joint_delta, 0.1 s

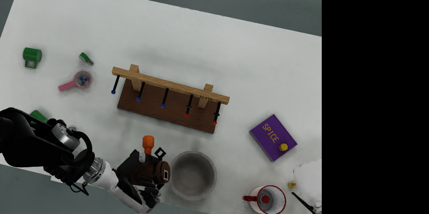R joints 29 -63 8 99 -142 -8 -26, 346 -342 49, 0 0 -100, 82 57 0, 22, tips -57 134 162, -66 179 181, -59 123 127, -78 124 114, -99 131 105. L joints -91 30 36 -109 -133 15 18, 257 23 140, 65 -60 -47, -76 -44 -48, 52, tips 5 108 197, 4 192 200, 20 129 150, 41 136 144, 62 141 138. Camera 199 -2 1002, 23 7 -97, 28 -96 0

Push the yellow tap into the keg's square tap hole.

R497517493476491486499517t500499500i500503500 L500500500500500500500453i500500500
